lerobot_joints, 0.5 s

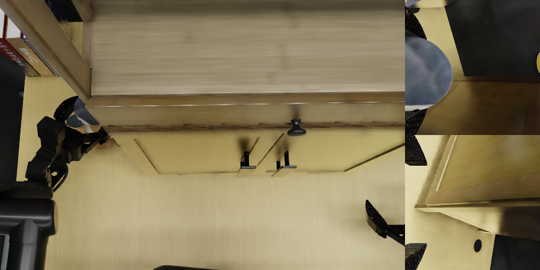R joints 53 -24 -37 -115 -24 11 41, 262 -431 194, 75 32 -58, 37 -93 -3, 105. L joints 13 23 5 -104 12 20 -26, 486 267 182, 82 -39 -43, -43 -90 0, 90. Camera 164 4 1199, 23 0 -97, -1 -100 0
{"right_j1.pos": 52.5, "right_j2.pos": -23.8, "right_j3.pos": -36.6, "right_j4.pos": -114.6, "right_j5.pos": -23.8, "right_j6.pos": 10.8, "right_j7.pos": 41.1, "right_grip.pos": 100, "left_j1.pos": 12.9, "left_j2.pos": 23.0, "left_j3.pos": 5.1, "left_j4.pos": -104.3, "left_j5.pos": 12.4, "left_j6.pos": 20.4, "left_j7.pos": -25.8, "left_grip.pos": 86}

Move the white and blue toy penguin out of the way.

{"right_j1.pos": 52.5, "right_j2.pos": -23.8, "right_j3.pos": -36.6, "right_j4.pos": -114.6, "right_j5.pos": -23.8, "right_j6.pos": 10.8, "right_j7.pos": 41.1, "right_grip.pos": 100, "left_j1.pos": 12.3, "left_j2.pos": 24.2, "left_j3.pos": 6.7, "left_j4.pos": -102.4, "left_j5.pos": 13.3, "left_j6.pos": 19.2, "left_j7.pos": -27.6, "left_grip.pos": 47}
